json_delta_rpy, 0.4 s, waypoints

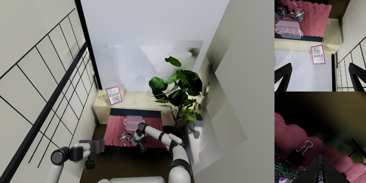R 401 -5 12, 0 0 -100, -50 86 0, 5. L 275 251 361, 56 -3 -83, 0 100 -4, 89. Camera -47 22 1173, 67 -3 -74, -3 -100 1

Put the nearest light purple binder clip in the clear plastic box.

{"right": {"position": {"x": 1.6, "y": -3.1, "z": 19.9}, "rotation": {"roll": 0.0, "pitch": 0.0, "yaw": -0.1}, "grip": 0.00}}
